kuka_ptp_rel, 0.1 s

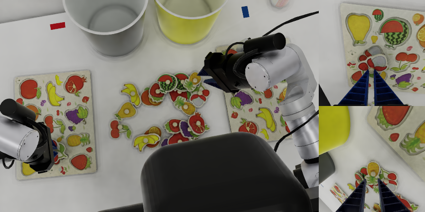R joints -17 -24 6 -103 -44 82 -23, 384 -150 56, 31 37 -88, -69 -54 -47, 26. L joints -13 57 -22 -112 58 86 -35, 264 288 45, -4 -5 -100, 100 1 -4, 12. Camera 104 31 1112, 21 -4 -98, -20 -98 0

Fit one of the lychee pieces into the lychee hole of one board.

R: PTP_REL {A1 -2.59, A2 0.46, A3 0.06, A4 2.99, A5 -0.09, A6 2.44, A7 2.20}
R: GRIP(24.7)
L: PTP_REL {A1 0.60, A2 -0.46, A3 0.23, A4 -0.37, A5 -1.17, A6 0.09, A7 -3.00}
L: GRIP(0.0)
